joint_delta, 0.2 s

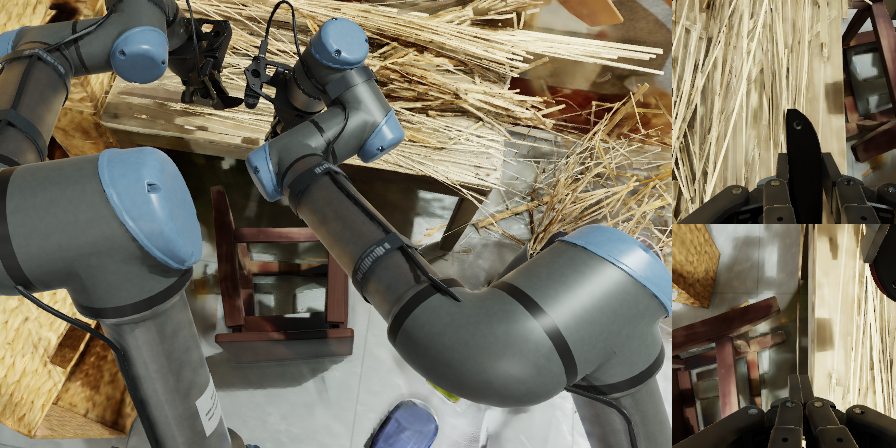R joints -46 -141 -62 -51 109 -48, 642 262 80, -4 41 -91, 100 8 -1, 1. L joints -67 -128 -79 -70 74 112, 707 382 74, 0 -30 -96, -100 -2 0, 24. Camera 136 35 1010, 36 8 -93, 21 -98 0

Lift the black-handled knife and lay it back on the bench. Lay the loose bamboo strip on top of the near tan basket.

R524551410538503484499 L501516436559517500476
